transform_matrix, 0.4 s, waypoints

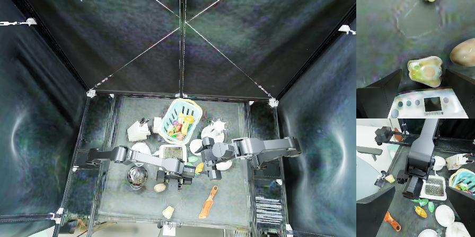R -59 -109 308, -13 73 -67, 99 16 -1, 86. L -118 5 31, -27 1 -96, 6 100 0, 75. Camera -264 -28 1331, 38 2 -93, 3 -100 -1
right matrix: -0.102 0.987 -0.127 -0.059 0.660 0.163 0.733 -0.109 0.744 -0.010 -0.668 0.308; gripper: 0.086
left matrix: -0.961 0.062 -0.270 -0.118 0.061 0.998 0.013 0.005 0.270 -0.004 -0.963 0.031; gripper: 0.075

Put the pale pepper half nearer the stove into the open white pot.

right matrix: -0.101 0.987 -0.127 -0.059 0.660 0.163 0.734 -0.109 0.745 -0.010 -0.668 0.308
left matrix: -0.959 0.059 -0.276 -0.119 0.058 0.998 0.012 0.005 0.276 -0.004 -0.961 0.018; gripper: 0.074
